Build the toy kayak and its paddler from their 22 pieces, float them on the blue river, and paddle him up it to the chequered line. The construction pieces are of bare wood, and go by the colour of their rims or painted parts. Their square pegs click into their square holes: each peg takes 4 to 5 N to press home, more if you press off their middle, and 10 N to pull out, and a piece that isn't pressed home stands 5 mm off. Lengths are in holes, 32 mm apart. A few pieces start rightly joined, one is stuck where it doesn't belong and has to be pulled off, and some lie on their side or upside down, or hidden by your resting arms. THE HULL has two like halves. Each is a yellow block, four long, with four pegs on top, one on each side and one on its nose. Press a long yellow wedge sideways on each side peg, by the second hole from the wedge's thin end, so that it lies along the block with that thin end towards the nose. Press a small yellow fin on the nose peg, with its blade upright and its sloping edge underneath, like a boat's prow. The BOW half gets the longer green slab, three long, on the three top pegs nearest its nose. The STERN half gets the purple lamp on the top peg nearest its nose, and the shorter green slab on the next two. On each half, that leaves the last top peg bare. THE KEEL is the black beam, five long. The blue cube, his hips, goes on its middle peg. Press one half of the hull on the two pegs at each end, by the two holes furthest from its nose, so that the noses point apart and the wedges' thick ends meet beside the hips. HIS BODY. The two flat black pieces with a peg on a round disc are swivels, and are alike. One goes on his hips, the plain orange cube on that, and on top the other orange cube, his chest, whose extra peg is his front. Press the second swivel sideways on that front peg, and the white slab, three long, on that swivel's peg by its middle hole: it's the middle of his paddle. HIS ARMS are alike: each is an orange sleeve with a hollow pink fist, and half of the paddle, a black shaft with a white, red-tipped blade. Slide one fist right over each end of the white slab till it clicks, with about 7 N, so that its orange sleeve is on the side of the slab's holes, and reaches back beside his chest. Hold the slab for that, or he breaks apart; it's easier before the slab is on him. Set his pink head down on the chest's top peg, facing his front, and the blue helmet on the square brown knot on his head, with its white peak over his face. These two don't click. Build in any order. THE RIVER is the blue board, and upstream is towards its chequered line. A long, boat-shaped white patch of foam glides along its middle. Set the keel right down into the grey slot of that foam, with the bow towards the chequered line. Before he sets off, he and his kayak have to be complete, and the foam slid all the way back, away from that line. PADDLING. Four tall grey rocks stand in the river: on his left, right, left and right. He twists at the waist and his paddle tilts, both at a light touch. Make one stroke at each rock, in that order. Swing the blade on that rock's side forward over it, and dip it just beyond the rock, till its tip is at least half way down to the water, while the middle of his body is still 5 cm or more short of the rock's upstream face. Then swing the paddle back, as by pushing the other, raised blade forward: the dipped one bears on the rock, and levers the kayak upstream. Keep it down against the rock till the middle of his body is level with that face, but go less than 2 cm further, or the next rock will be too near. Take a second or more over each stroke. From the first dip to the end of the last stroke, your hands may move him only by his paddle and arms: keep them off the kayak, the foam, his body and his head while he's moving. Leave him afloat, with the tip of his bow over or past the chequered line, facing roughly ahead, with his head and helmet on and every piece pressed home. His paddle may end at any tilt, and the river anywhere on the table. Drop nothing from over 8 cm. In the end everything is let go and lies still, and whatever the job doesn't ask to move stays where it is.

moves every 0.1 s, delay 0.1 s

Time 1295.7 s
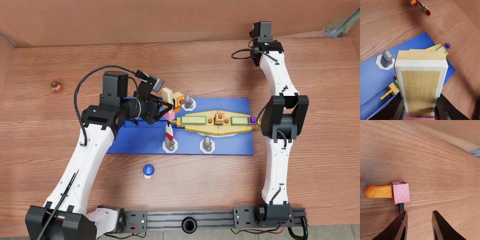C569 R596704400554571545577437505027 L492666328575557535564455438031

R497535489490498502500 L505478503508503496490
R497532489491498502500 L506478503508503497490
R497532489491498502500 L506478503508503497490
R497531489491498502500 L505478503508503496490
R497528490491498502500 L505478503508503496490
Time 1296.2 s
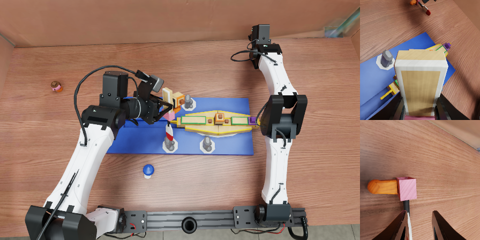C569 R596707399554571544577437507027 L492666328575557535564455438031

R497527491492498502500 L506478503508503497490
R497525492492499502500 L506478503508503497490
R497525492492499502500 L505478503508503496490
R497524493493499502500 L506478503508503496490
R497520496495499502500 L506478503508503496490
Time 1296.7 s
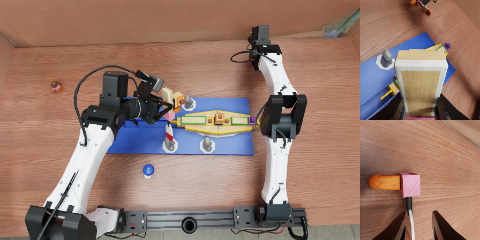C569 R596709398554573542577437509027 L492666328575557535564455438031

R497517496496499502500 L506478503508503497490
R497517496496499502500 L506478502508503497490
R497518496496499502500 L505478503508503497490
R497518495495499502500 L505478503508503496490
R497518495495499502500 L506478503508503496490
R497518495495499502500 L506478502508503497490
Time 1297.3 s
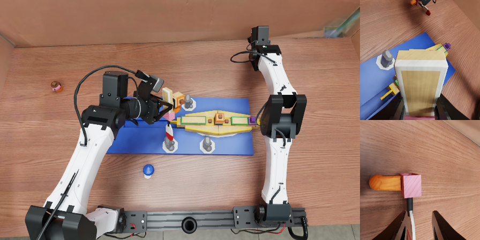C569 R596709398554572542577437509027 L492666328575557535564455438031

R499517496495499502500 L506478502508503497490
R501517497496499502500 L505478503508503496490
R504521499496499502500 L505478503508503496490
R507525500496499502500 L505478502508503497490
R502520504498498503500 L506478502508503497490
R496512508500497505500 L506478503508503496490
R495513507499497504500 L505478503508503496490
